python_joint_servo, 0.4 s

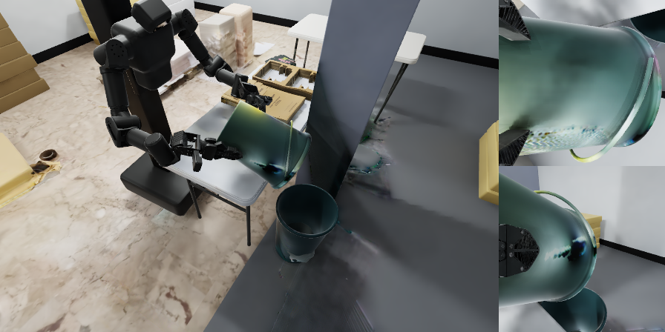R joints -29 -28 -2 -76 -123 45 -36, 650 -234 240, 74 55 -39, -27 -29 -92, 0. L joints -25 19 -26 -89 142 12 32, 610 7 224, 67 -70 -25, 45 12 88, 108. Camera 1067 -845 1010, -34 57 -75, 86 51 -1
right.servo_j([-0.500, -0.486, -0.043, -1.324, -2.140, 0.791, -0.636])
right.gripper.move(0.000)
left.servo_j([-0.434, 0.330, -0.445, -1.554, 2.478, 0.212, 0.556])
left.gripper.move(0.108)

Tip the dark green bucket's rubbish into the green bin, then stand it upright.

right.servo_j([-0.503, -0.471, -0.016, -1.325, -2.149, 0.822, -0.635])
left.servo_j([-0.451, 0.316, -0.455, -1.567, 2.499, 0.221, 0.557])
